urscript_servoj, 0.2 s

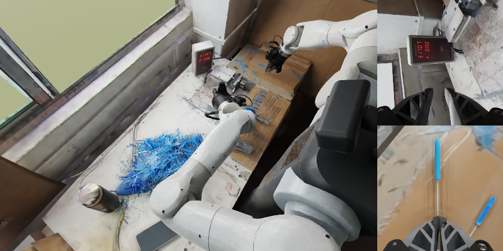R joints -82 3 37 -61 47 3 42, 248 -666 36, 24 1 -97, 56 -82 13, 1. L joints 32 -80 4 -105 35 52 -26, 380 -243 194, 64 -64 -42, -30 30 -91, 15. Camera 171 270 833, 28 -42 -87, -83 -56 0
servoj([-1.4342, 0.0581, 0.6493, -1.0672, 0.8131, 0.0476, 0.7412]) # right
rq_move(253) # right
servoj([0.5623, -1.4033, 0.0642, -1.8346, 0.6069, 0.9003, -0.4467]) # left
rq_move(208) # left

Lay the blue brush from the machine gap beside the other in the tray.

servoj([-1.4409, 0.0867, 0.6236, -1.0987, 0.9233, 0.1403, 0.6978]) # right
rq_move(255) # right
rq_move(206) # left
